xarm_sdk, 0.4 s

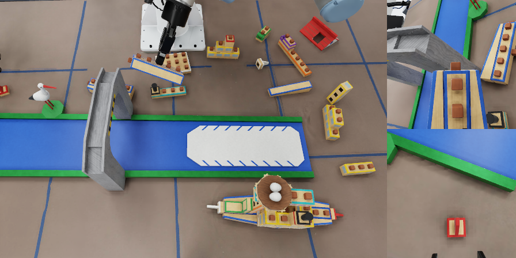R 251 -635 64, 24 10 -97, 35 -94 -1, 51. L 319 -45 177, 60 -39 -70, -78 -9 -62, 14. Camera 845 -9 791, -42 7 -91, 8 100 5
right.set_servo_cartesian([251.1, -634.6, 64.4, -179.6, -15.2, 20.1])
right.set_gripper_position(494)
left.set_servo_cartesian([319.1, -45.4, 176.9, -138.1, -20.9, -101.4])
left.set_gripper_position(132)

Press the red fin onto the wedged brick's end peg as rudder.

right.set_servo_cartesian([251.6, -635.9, 58.1, -179.5, -15.4, 19.9])
right.set_gripper_position(509)
left.set_servo_cartesian([319.0, -45.4, 176.8, -138.1, -20.9, -101.4])
left.set_gripper_position(0)
